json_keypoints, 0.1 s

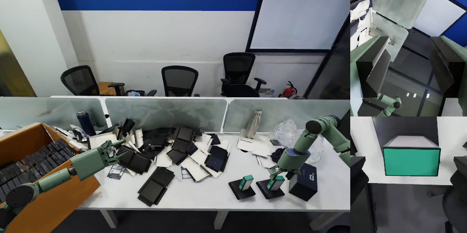R 542 -523 134, 0 0 -100, 3 -100 0, 68. L 584 241 305, 69 -72 -8, 38 27 89, 35. Base. Camera 99 -1 821, 82 0 -58, 1 -100 0
{"right": {"points": [541.4, -522.3, 254.3, 540.3, -478.5, 134.1, 542.9, -566.9, 134.4]}, "left": {"points": [500.7, 327.4, 314.3, 594.3, 248.9, 329.3, 573.7, 234.1, 280.9]}, "base": [0.0, 0.0, 0.000]}

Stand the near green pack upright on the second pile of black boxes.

{"right": {"points": [539.0, -522.7, 288.2, 537.8, -478.3, 168.0, 540.5, -568.0, 168.3]}, "left": {"points": [500.9, 327.4, 314.5, 594.8, 249.2, 330.2, 573.7, 234.0, 280.5]}}
